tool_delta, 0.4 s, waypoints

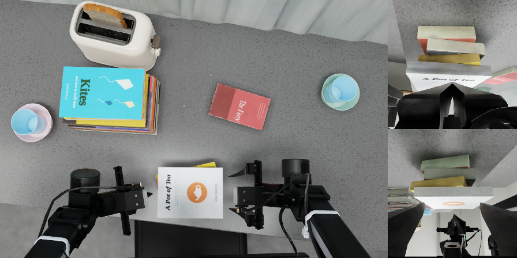R 123 844 -88, -75 66 -1, -1 -4 -100, 83. L -109 842 -92, 75 65 11, -17 2 99, 0. Camera 961, 2 99 10, 100 -2 0

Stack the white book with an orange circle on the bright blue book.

R500504500499500501501 L501503500499501500500
